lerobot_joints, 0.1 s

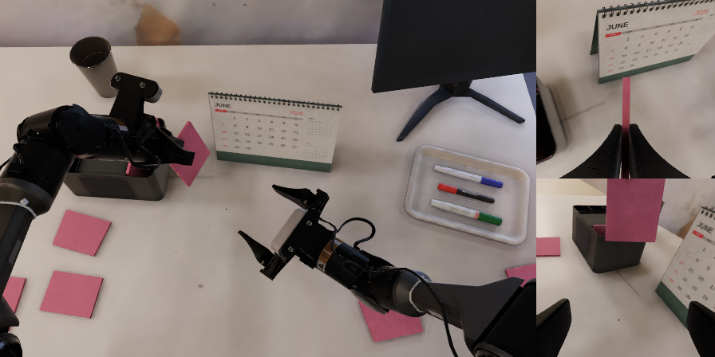R joints 48 99 -31 -9 -49 -5, 286 21 149, 60 75 -26, 80 -58 17, 90. L joints -8 88 -75 -27 55 26, 371 162 232, 41 -40 -82, -45 -87 20, 5. Camera 4 -4 849, 44 2 -90, 0 -100 -2
{"right_j1.pos": 47.7, "right_j2.pos": 98.6, "right_j3.pos": -30.8, "right_j4.pos": -9.1, "right_j5.pos": -48.6, "right_j6.pos": -4.5, "right_grip.pos": 90, "left_j1.pos": -7.9, "left_j2.pos": 87.7, "left_j3.pos": -74.7, "left_j4.pos": -26.6, "left_j5.pos": 54.6, "left_j6.pos": 26.1, "left_grip.pos": 5}

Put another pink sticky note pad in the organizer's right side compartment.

{"right_j1.pos": 47.5, "right_j2.pos": 83.7, "right_j3.pos": -23.3, "right_j4.pos": -1.1, "right_j5.pos": -25.9, "right_j6.pos": -30.0, "right_grip.pos": 90, "left_j1.pos": -2.5, "left_j2.pos": 84.2, "left_j3.pos": -71.2, "left_j4.pos": -18.2, "left_j5.pos": 46.1, "left_j6.pos": 13.7, "left_grip.pos": 0}
